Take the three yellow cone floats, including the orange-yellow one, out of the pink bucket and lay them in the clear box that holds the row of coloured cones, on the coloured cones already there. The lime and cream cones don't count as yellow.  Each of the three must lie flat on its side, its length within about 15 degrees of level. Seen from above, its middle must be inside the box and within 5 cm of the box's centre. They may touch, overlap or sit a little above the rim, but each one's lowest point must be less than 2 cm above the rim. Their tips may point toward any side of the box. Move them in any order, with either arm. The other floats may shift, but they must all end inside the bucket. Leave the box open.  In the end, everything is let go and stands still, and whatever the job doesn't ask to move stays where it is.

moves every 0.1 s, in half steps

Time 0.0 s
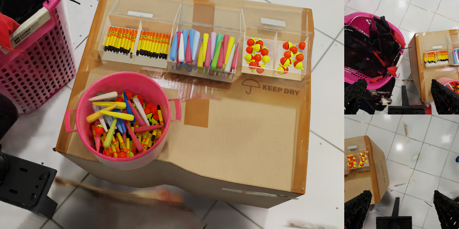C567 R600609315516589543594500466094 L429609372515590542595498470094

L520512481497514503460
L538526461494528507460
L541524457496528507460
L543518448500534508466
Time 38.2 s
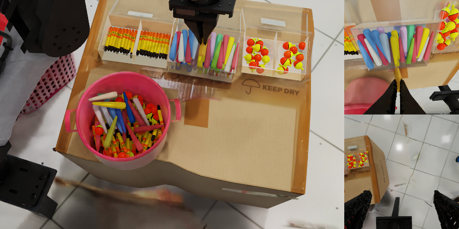C567 R600609315516589543594500466094 L513659354505597475597489477007

L530536510494492490500
L531542515499494489500
L531548517499496489500
L525546515498498491500
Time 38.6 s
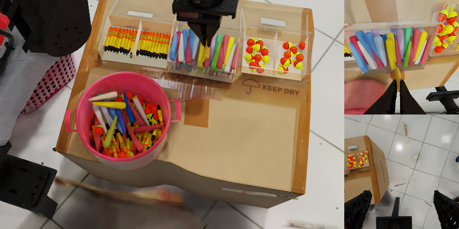C567 R600609315516589543594500466094 L515661355507596473597487479007

L523546515500498494500
L519544514500498494500
L518546511
L516544511
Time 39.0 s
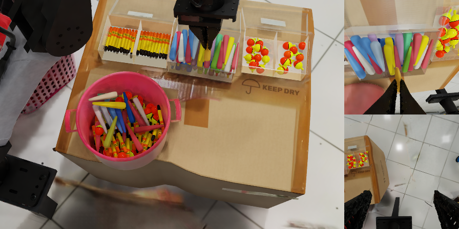C567 R600609315516589543594500466094 L515664355508596473597487480007

L518542511500500494500
L518542511500500494500
L516538511500500494500
L516534511
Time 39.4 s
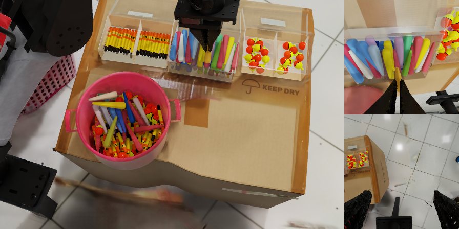C567 R600609315516589543594500466094 L516665355508596473597486480007

L516530511
L516528511
L514528510
L514528510
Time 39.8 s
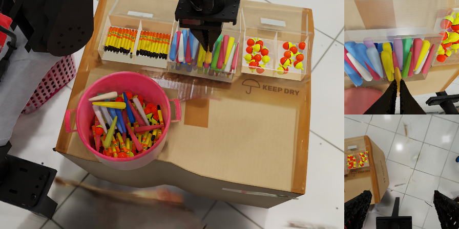C567 R600609315516589543594500466094 L516666355509596473597486480007

L512524508
L511520505
L511518505
L509518505
L509518505
L509518505
L509518505
L509518505
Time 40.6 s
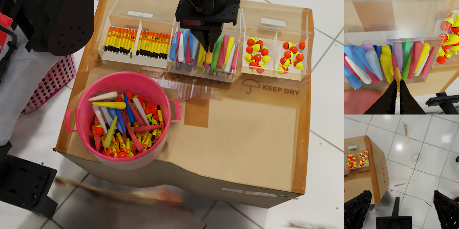C567 R600609315516589543594500466094 L517667356509596473597485481007

L509518505
L507516504
L505510504
L503504503
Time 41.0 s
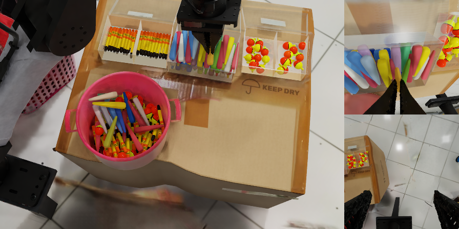C567 R600609315516589543594500466094 L517669356510596473597485481007

L503504503
L503504503
L501504502
L501504502
L502504501
L502502501
L502502501
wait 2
L504502501501502498514
L502502501501500498510
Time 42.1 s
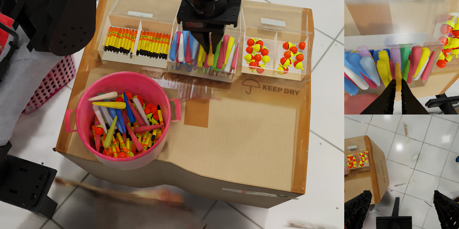C567 R600609315516589543594500466094 L517669356510596473597484481015

L502502501501500498505
hold
L501496502
L503494503
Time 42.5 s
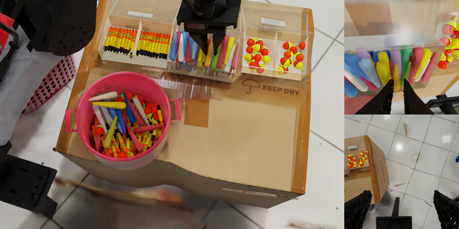C567 R600609315516589543594500466094 L517670356510596473597484481017

L501494502
L501494502
L501496502
L501496502
L501496502
L501494502
L501494502
L501496502
L502496501
L502496501
L502496501
L502494501
L502494501
L502496501
L502494501
L502494501
L502494501
L502496501
L502496501
L502494501
L502494501
L497464497506510500500
L491432493508518500500
L479416486516532502500
L465414478521544506500
L444432462524552511500
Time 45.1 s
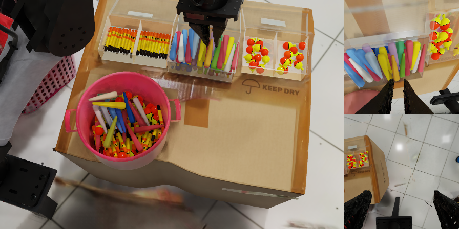C567 R600609315516589543594500466094 L517664356509597476594484469017

L436428453526556509500
L431430450529558506500
L431438456532558505500
L435454464534558503500
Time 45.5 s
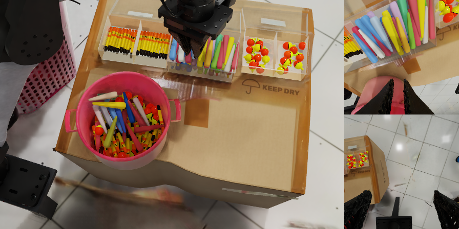C567 R600609315516589543594500466094 L507657347499598482583491445017

L446466471535558499500
L453472475536558495500
L456472478537558494500
L458470480537558494500
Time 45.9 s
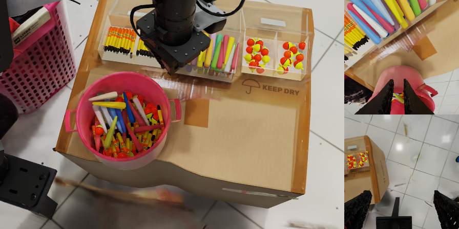C567 R600609315516589543594500466094 L498657339494600493566499425017

L460470481538558492500
L462472481537556494500
L460472481537556494500
L462474481537556494500
